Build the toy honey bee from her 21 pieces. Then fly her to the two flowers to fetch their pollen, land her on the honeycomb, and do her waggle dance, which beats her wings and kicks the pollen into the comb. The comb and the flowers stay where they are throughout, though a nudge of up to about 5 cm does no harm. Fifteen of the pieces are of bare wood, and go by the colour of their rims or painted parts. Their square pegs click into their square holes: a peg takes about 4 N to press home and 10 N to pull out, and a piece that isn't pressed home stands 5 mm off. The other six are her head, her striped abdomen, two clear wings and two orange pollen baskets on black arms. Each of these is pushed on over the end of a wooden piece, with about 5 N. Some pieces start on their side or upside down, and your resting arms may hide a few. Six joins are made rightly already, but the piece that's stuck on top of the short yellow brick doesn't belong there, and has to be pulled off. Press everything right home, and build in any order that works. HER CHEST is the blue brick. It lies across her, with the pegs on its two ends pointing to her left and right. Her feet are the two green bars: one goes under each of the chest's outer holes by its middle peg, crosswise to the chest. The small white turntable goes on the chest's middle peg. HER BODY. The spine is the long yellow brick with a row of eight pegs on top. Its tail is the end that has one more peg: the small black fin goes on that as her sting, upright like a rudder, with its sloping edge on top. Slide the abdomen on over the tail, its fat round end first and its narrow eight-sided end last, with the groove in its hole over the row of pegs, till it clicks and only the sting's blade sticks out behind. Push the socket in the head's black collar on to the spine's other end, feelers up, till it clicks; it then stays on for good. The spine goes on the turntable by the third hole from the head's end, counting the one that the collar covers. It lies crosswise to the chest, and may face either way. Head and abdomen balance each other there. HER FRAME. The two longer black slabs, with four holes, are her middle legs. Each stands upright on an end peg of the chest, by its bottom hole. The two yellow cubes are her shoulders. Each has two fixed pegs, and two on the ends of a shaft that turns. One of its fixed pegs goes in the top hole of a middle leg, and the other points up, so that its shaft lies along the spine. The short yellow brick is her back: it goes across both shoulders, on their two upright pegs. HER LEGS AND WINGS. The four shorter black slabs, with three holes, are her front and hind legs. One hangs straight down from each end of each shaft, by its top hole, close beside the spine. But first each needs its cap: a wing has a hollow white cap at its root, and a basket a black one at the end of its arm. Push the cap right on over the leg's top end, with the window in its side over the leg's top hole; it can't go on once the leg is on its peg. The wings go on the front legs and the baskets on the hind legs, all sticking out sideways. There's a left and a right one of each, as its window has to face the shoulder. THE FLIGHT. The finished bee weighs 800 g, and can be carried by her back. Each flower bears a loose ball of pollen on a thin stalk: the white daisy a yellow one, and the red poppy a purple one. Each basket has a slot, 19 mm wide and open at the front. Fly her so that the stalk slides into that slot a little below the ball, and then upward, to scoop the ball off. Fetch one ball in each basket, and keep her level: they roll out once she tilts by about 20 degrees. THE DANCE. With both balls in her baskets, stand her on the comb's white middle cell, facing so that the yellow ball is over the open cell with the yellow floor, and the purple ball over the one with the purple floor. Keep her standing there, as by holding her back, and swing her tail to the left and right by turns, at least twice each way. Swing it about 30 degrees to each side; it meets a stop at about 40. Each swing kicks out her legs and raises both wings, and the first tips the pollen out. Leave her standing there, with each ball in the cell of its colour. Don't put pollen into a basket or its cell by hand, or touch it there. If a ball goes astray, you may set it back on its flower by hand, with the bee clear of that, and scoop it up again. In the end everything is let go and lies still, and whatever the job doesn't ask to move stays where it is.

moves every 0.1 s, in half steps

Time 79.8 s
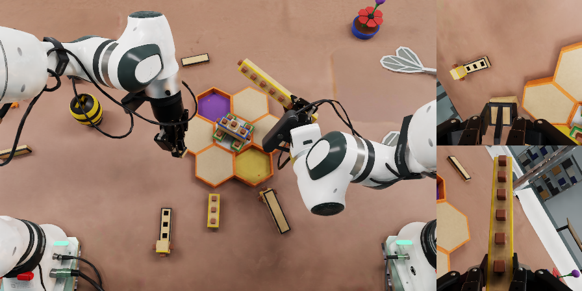C569 R547718367492537593549420536033e615593284 L472720331511586450537543582031e392595297

R422452456528476482490 L512476520472464498490
R432458464524480484490 L512478516476468498490
R424460456524478484490 L512476520474466498490
R418460454526478482490 L514474522472464498490
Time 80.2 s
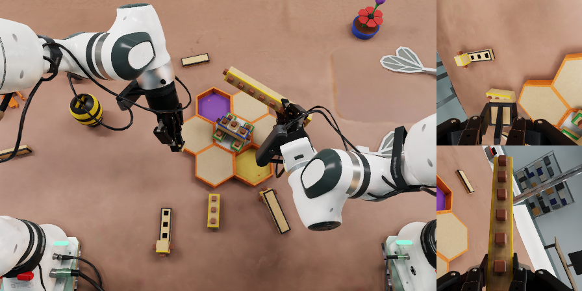C569 R540711361486527595536412531033e614593282 L471718334518582445523551583031e391596299

R426466462522480486490 L514476518476470498490
R418466456524478484490 L514474522474466498490
R410466452526476482490 L514472524472464496490
R418472460522480486490 L514474520476468496490
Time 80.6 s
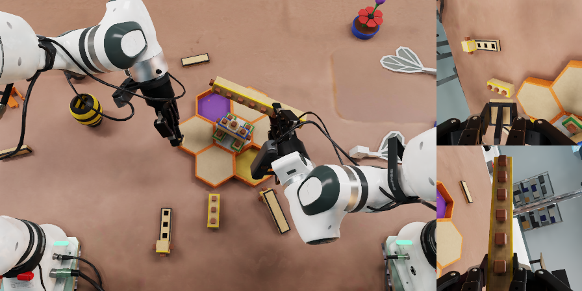C569 R534706355480519596523406523033e614593280 L471716337525577441509559580031e390596301

R428484472516484492490 L512472526474466496490
R442496486510490498490 L512470528470462496490
R450500496506492502490 L512466534466456494490
R452502498504494504490 L510466538464454494490
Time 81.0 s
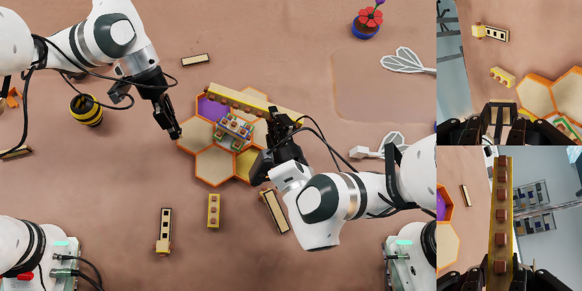C569 R532704353478516596519404520033e613593279 L471713341536570438493568573031e389597304

R450502498504494506490 L510466540464452494490
R450500498504494506490 L510466542464452492490
R454502498502494504490 L512464542464454492490
R466506498502494504490 L510464542464454492490
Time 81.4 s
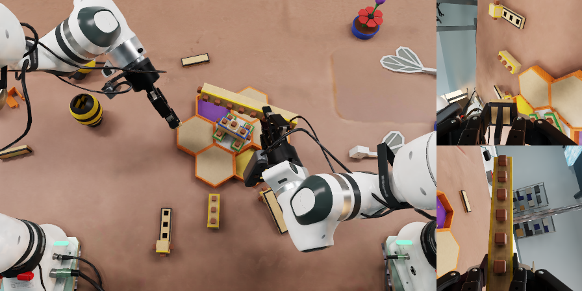C569 R527704352476515596519404519033e610594280 L470710346550560438478578558031e387598306

R482506500 L508464542462454490490
R496504500 L508462542462454488490
R504500500 L506464542464454488490
R506496500 L504464540464454488490
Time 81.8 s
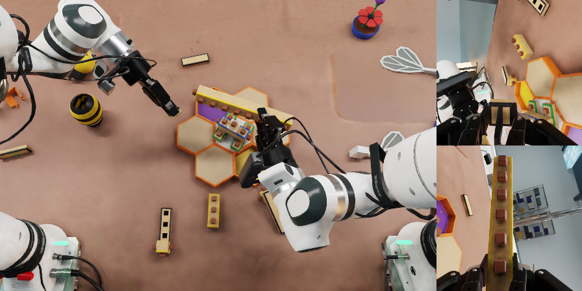C569 R525705352475514596520404519033e608595281 L470707353565549442468587538031e385599309

R506492500 L502464540464454486490
R508494500 L500464540464454484490
R508494500 L498462540464454482490
R508494500 L496462542464454482490
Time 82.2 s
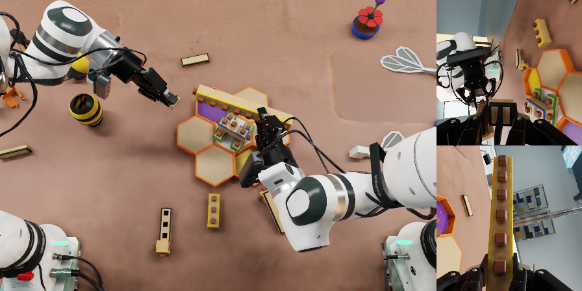C569 R525705353475514596520404519033e608595281 L470703359578537450466593515031e383599310

R506494500 L496462544464454482490
R506494498 L496462546464454480490
R506494498 L498462544466454478490
R506494498 L500464542468456478490
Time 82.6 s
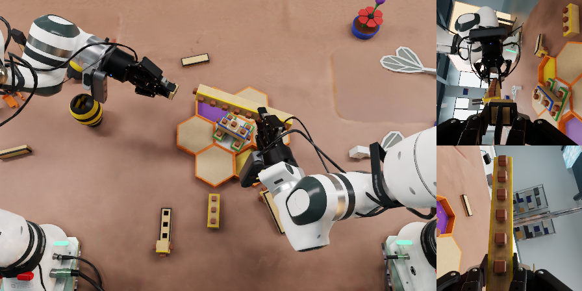C569 R525705353475514596520404519033e608595281 L470700365590523463472596492031e381599310

R506494498 L516472528476466482490
R504496498 L528478516482474486490
R504498498 L530482508490482488490
L532486502494488492490
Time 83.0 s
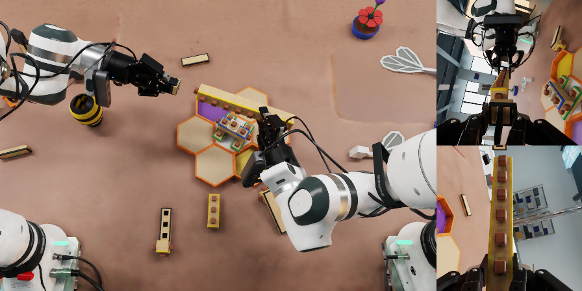C569 R526704353474513596521404519033e609595281 L473698367594516471478596481031e381599310

L532490500496492494490
L530494502498492496490
R496502500 L530496504500492496490
R496502500 L528498506500492496490
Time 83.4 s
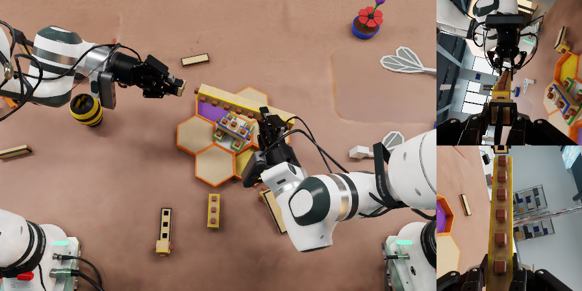C569 R526704353474513596521404519033e609594281 L476697365594515470479596481031e382599310

R496502500 L528500506500492496490
R496502500 L528500506500492496490
L522498508500492496490
L518498510500492496490
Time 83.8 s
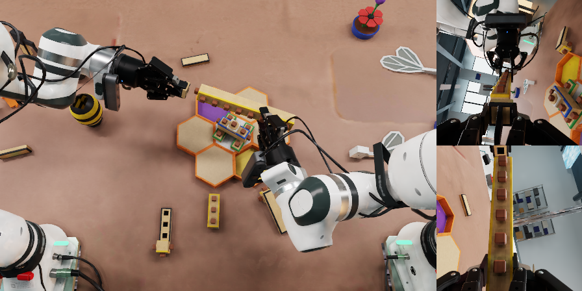C569 R526704352474513596520404519033e609594281 L478698364594515470479596480031e383599310

L512496512500492496490
L510496514502490496490
L510494514502490496490
L510494514502492496490
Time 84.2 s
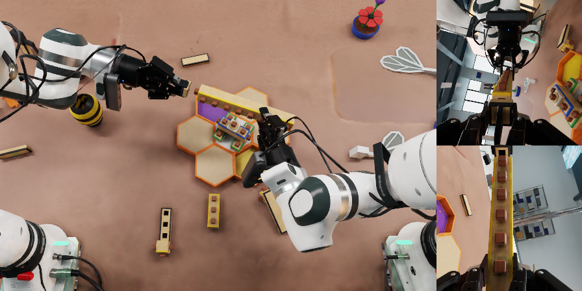C569 R526705352474514596520404519033e609594281 L479698365595514472480596479031e383599311

L508496506502494498490
L502498504
hold
L496500500
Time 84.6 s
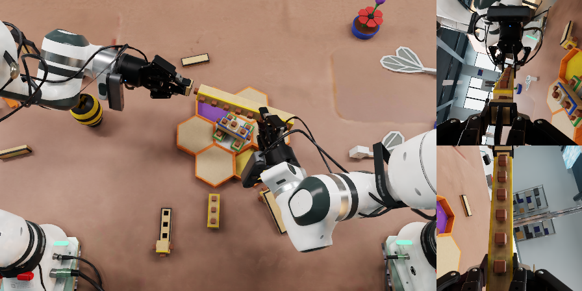C569 R526704352474514596521404519033e609594281 L480698366595514474480596479031e383599310

L494498500
L496498500
L496498500
L498496498
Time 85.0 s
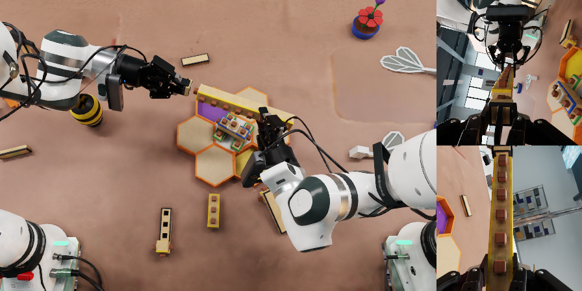C569 R525704352474514596521404519033e609594281 L480698366596514474481596480031e383599310

L500496498
L500496498
L500496498
hold
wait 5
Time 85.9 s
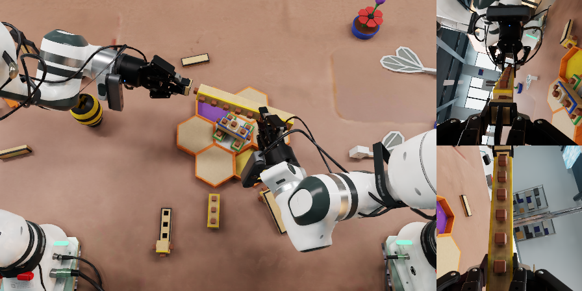C569 R526704352474514596521404519033e609594281 L480697366596514474481596480031e383599310

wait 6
L502498496498498502490
L504494490498494506490
L506494492498494506490
L506496492500496506490
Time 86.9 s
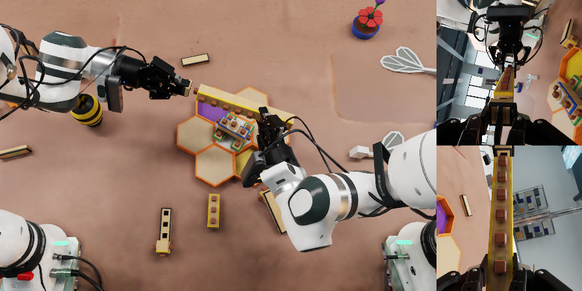C569 R526704352474514596520404519033e609594281 L480697365596514475480596480031e383598308

L508498494
L508500498
L510502502
L510504502
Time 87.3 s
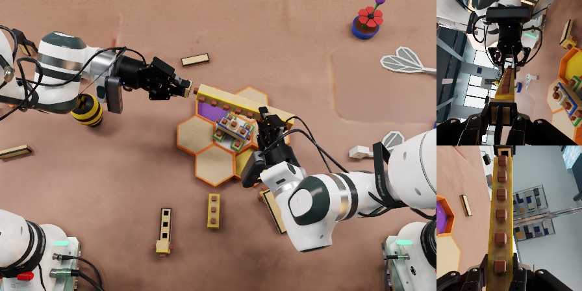C569 R526704352474514596520404519033e609594281 L480696364596515476480596481031e383597307

L510504502
L512504502
L512504502
L512504500
L510504500
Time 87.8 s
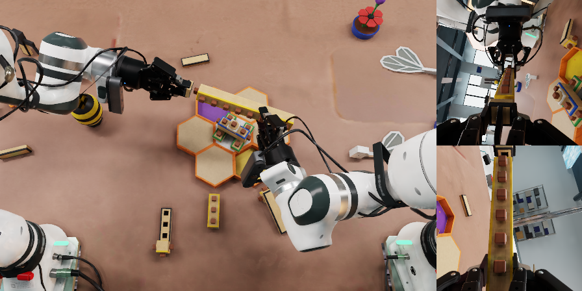C569 R526704353474514596520404519033e609594281 L481696364596515476480596480031e383597307

L510504500
L508504500
L510504500
L508502500
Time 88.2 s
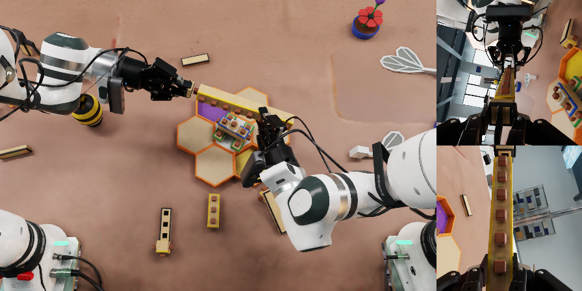C569 R525705353474514596520404519033e609595281 L481697364596516476479596480031e383597307

L506502502
L504500502
L502500504
L502500504
L502500502
L504500502
L506500502
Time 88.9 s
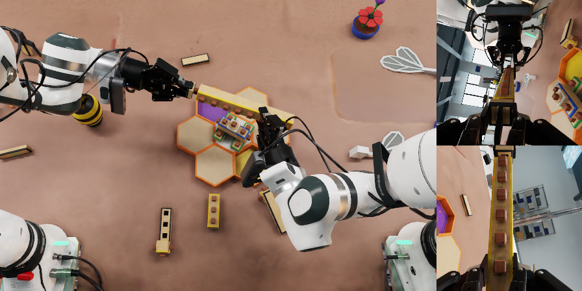C569 R526705353474514596520404519033e609595281 L482697364596516476479595479031e383597307

L506500502
L508500500
L508500500
L508500500
L508500500
L508500500
L508500500
L506500500
L506500498
L506500498
L498498500
L490498502
L484496504
L482496504
L478498508
L474500508498500498490
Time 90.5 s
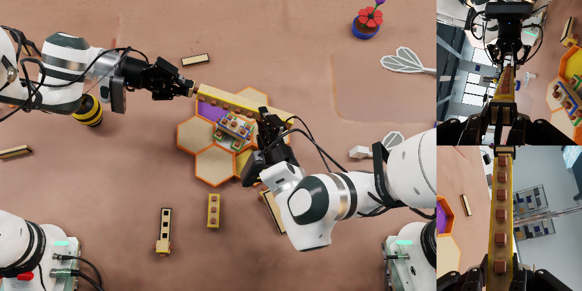C569 R525705353474514596520404519033e609595281 L482697365596517477479596480031e383597307

L470502508
L468502508496502496490
R504500500 L470502504
R504500502 L474504502
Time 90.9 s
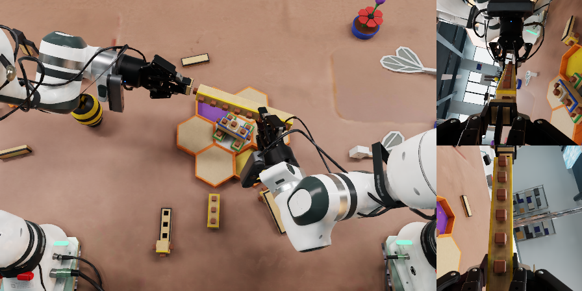C569 R525704352474514596520404519033e609595281 L481696366596516478480596479031e383597307

R504500502 L478506500
R504500502 L480508498
R504500502 L480508498
R504500500 L480508498
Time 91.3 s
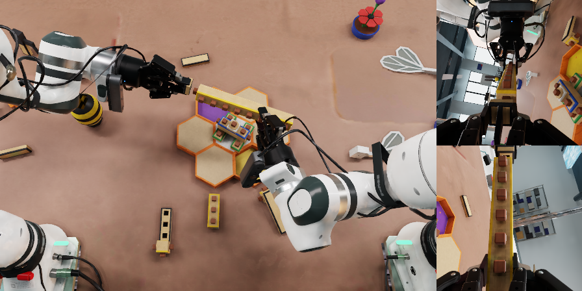C569 R525704352474514596520404519033e609595281 L480696366596515478480596478031e383597307

R504500500 L480508498
R504500502 L482506500
R504500500 L490502502
R504500500
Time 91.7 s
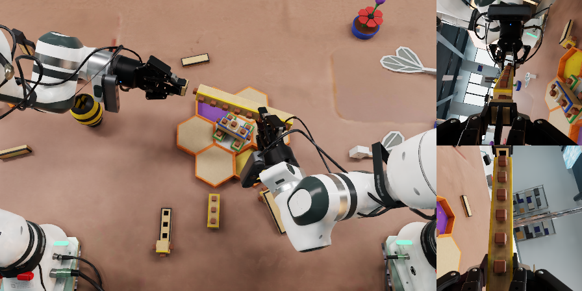C569 R525704352474514596520404519033e609595281 L477698366596514476480595477031e382598308

R504500500
R504500500 L504498498
R504500500 L504500498
R504500500 L504500496
L504500496
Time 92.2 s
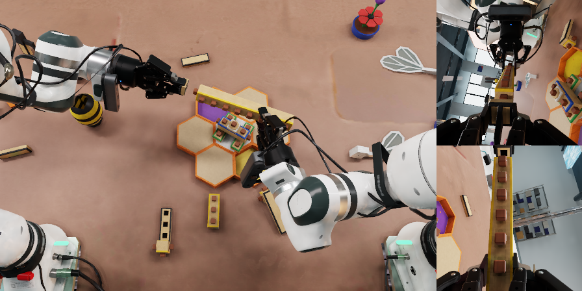C569 R525705352474514596520404519033e609595281 L478697366596514476480595478031e382598308

L502500498
L502502498
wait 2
L508504496
L514504494502498500490
L518506492
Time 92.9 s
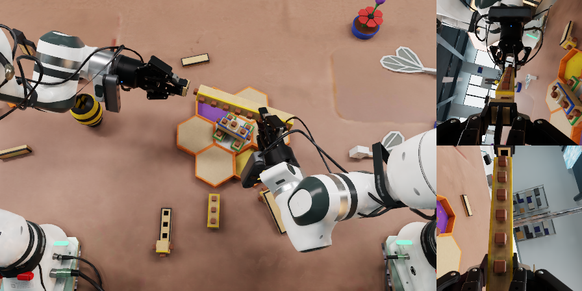C569 R525705352474514596520404519033e609595281 L479697365596514475480596478031e382598308

L518508494504496500490
L514508498504494500490
L512506502504494500490
L510506504502492500490
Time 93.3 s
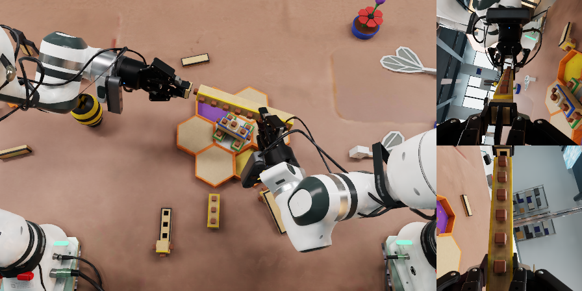C569 R525705352474514596520404519033e609595281 L480697364595515474479596479031e383598308

L510504504502492500490
L510504504502492498490
L510504504502492498490
L510504506502492498490
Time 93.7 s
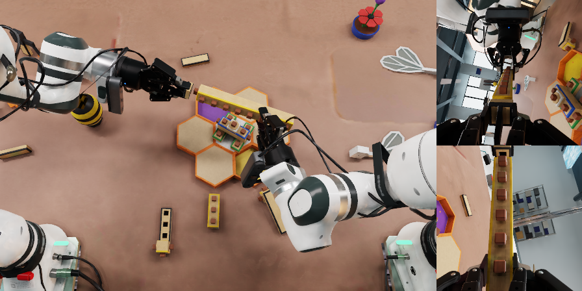C569 R525705352474514596520404519033e609595281 L480698364595515474479596479031e383598308

L510504506502492498490
L510504506502492498490
L510504506502492498490
L508506502
L504504498
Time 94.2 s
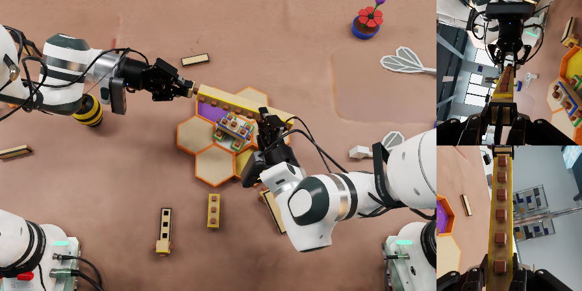C569 R526705352474514596520404519033e609595281 L482698365596515477480596479031e383598308

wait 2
L498498498
L500498498
hold
L502498498
L502498498
L504498498
L504498498
L506498496
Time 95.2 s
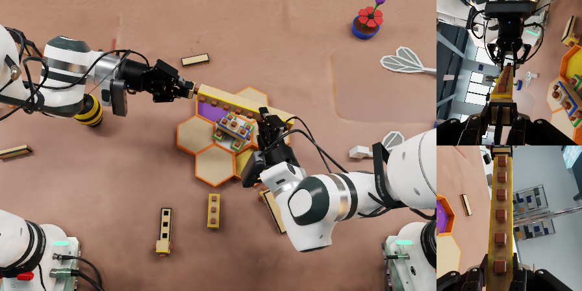C569 R526705352475514596520404519033e609595281 L482699365596514478481596479031e384598308

L506498496
L506498496
L504498496
L504498496
L504498496
L504498496
L504498496
L502498496
L502498498
R496500500 L502498498
R496500500 L502498498
R496500500 L502498498
R496500500 L502498498
R496500500 L502498498
R496500500 L502498498
R496500500 L496496500
R496500500 L490496502
R496500500 L484496504
L482496504
L478494506498506500490
L472492508496510500490
L470490508496514500490
L470490510494512500490
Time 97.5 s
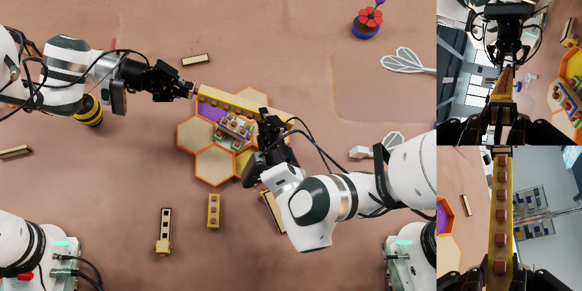C569 R525704352474514596521404519033e609594280 L482698364596515476480596480031e384598308

L474492512494508500490
R502504504 L476496514494506500490
R504504504 L476498512494506500490
R504504504 L476498512494506500490
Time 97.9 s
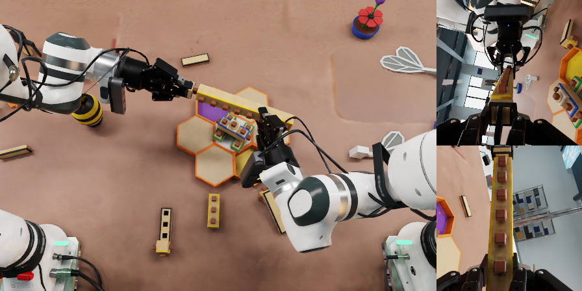C569 R525704352474514596521404519033e609594280 L482697364596515474480596481031e383598308

R504504502 L476498512494506500490
R504504502 L478500516494504500490
R502504502 L486504514
R502504502 L494506508
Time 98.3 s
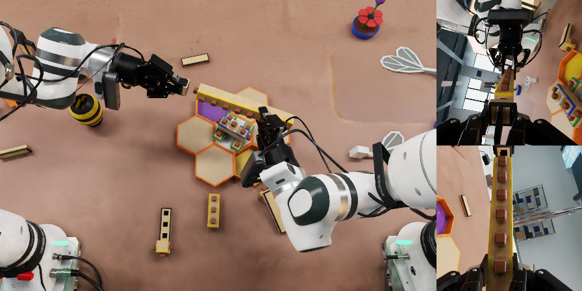C569 R525704352474514596521404519033e609594281 L478696366595514473480596479031e382598309

R502504500 L502508502
R502504500 L506506498
R502504500 L504502498
R502504500 L504498498
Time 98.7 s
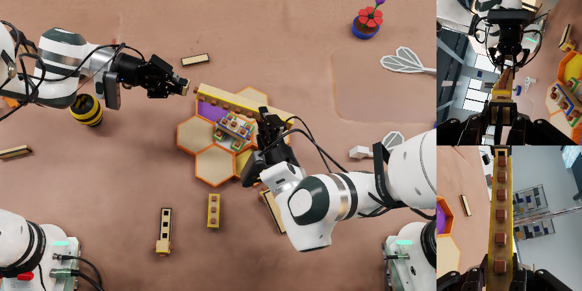C569 R525704353475514596521404519033e609594281 L478697366595513472480595478031e383599311

R502504500 L504498496
R500504500 L504498496
L502498496
L502498496
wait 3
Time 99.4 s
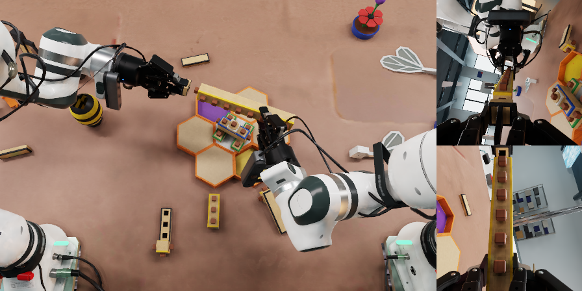C569 R526704353475514596521404519033e609594281 L479697366595513472480595478031e383599311

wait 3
L506498500504494502490
L512498498506492502490
L516498498506490502490
L516498496506490500490
L512500496504490500490
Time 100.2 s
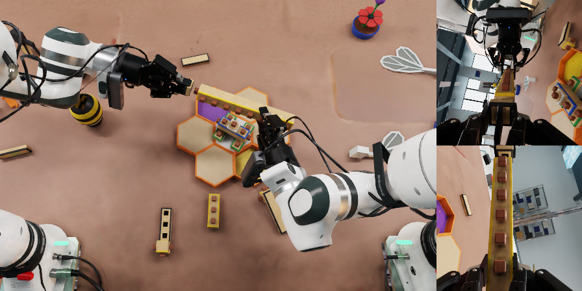C569 R526705353474514596520404519033e609595281 L481697366595516472478596480031e383599309

L506502498502490498490
L502502498502490498490
L502502500500492498490
L502502500500492498490
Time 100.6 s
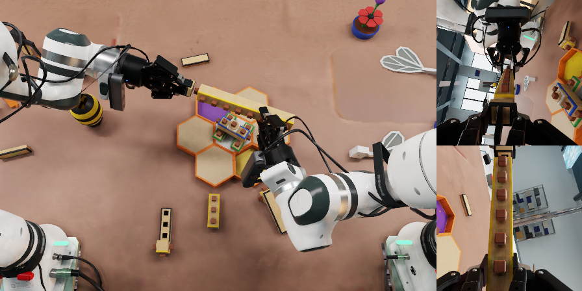C569 R526705353474514596520404519033e609595281 L482697365595516473478596480031e383598309

L504500500500492498490
L504500498502494498490
L502500496
hold
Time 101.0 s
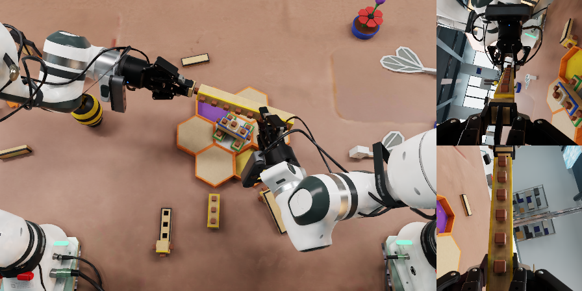C569 R526705353474514596520404519033e609595281 L482697365596515475480596480031e383598309

L502498500
hold
L504500498
hold
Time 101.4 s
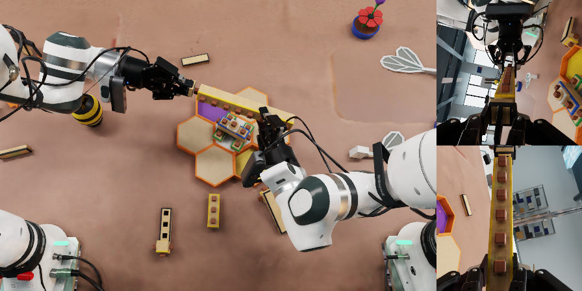C569 R526705353474514596520404519033e609595281 L482697365596515476480596480031e383598308

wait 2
L502500500
L504500500
L504502500
L506502500
L506502498
L508502498
L508502498
L508502498
L508502496
L508502496
L508502496
L506502496
L506500496
L506500496
R504500496 L496504496496506498490
R510500494 L484506496492510498490
R510500494 L484508496494510498490
